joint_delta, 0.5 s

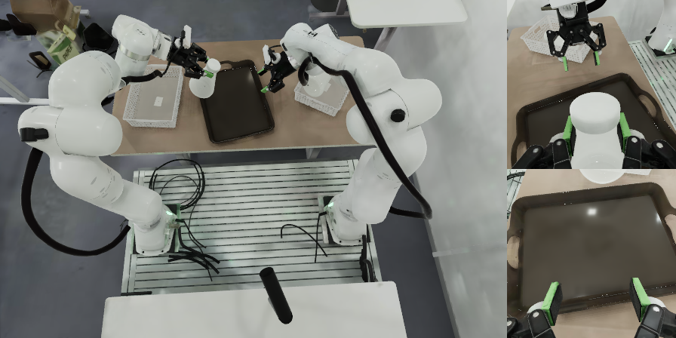R joints 72 4 -51 -127 63 127 -116, 489 -71 136, -4 73 -68, 99 10 6, 75. L joints -22 -3 12 -122 -62 107 117, 486 120 234, -12 -84 -52, -99 14 1, 47. Camera -279 -14 1143, 36 -1 -93, -5 -100 -1

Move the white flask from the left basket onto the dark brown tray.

R309761613682812106340501 L548675526486281301744460
